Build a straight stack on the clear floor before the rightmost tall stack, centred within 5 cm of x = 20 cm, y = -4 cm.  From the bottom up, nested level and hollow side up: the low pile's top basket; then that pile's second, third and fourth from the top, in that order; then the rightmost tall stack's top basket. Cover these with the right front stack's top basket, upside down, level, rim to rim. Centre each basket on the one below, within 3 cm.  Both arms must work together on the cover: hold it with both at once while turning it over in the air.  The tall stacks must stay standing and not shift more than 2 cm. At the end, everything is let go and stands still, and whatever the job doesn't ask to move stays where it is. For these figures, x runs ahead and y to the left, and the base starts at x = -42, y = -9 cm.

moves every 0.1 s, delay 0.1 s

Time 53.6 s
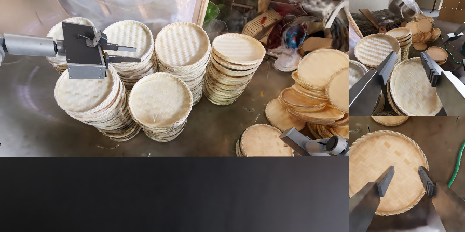C564 R629684300526594522567500425039e591629218 L471590346584542534537500407038e361597282 E500563

R500503500e501503502 L500502500e501502501
R500503500e500504502 L500503500e500503501
R500502501e500505503 L500503500e500503502
R500503500e501507503 L500504500e500503502
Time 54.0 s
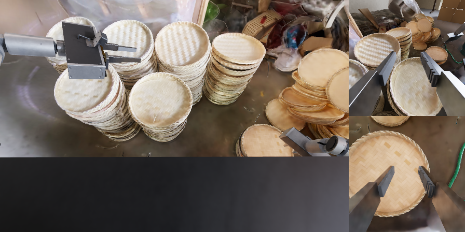C564 R629684300526594522567500425039e591629218 L471591345584542534537500407038e361597282 E500563

R500504500e501505502 L500503500e500503501
Re501502502 Le501501501
Re501502502 Le500501502
Re500502502 Le500500502
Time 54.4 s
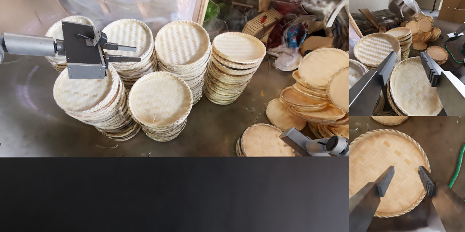C563 R629685302526594523566500425039e591630219 L472591349585542533536500407038e361598286 E500563

Re500502502 Le500500502
Re501502502 Le500501502
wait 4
R503504495
R506508491
R512518479
R517525471
R515525474499500501500
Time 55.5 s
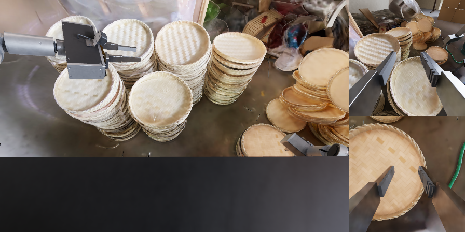C563 R633691295526594523566500425039e592629213 L472591349585542533536500407038e361598286 E500563

R512525479
R508523488
R504520495
R501518497
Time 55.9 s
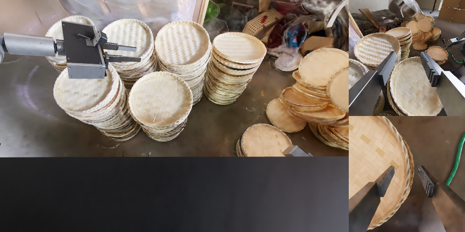C563 R637701289525594522566500425039e593626206 L472591349585542533536500407038e361598286 E500563

R500515499
R500508500500500500461
R500502500500500500461
R500501500500500500472
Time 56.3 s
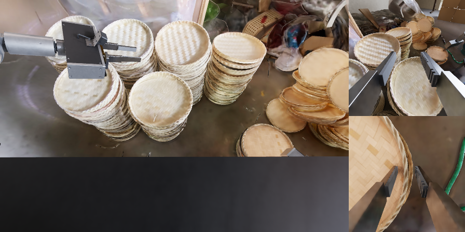C563 R638705289525594522566500425015e593626206 L472591349585542533536500407038e361598286 E500563

R500501500500500500485
R500500500500500500491
R500500500500500500491
R500501500500500500491
